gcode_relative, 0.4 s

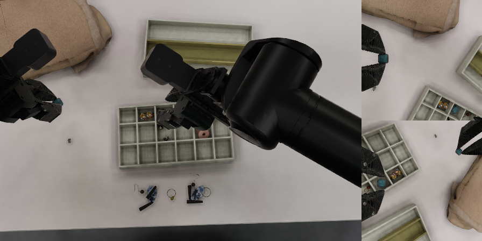R 422 18 74, 23 40 -89, 87 -49 0, 25. L 443 240 56, 17 -29 -94, -85 -52 1, 17. Camera 157 3 943, 26 -1 -97, -4 -100 0

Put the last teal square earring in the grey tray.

T1 G91 G1 X8.5 Y-30.1 Z-0.6 A-0.1 B0.1 C-3.3 S31.3
T2 G91 G1 X-3.5 Y-28.0 Z4.1 A-0.1 B-0.5 C0.8 S10.3
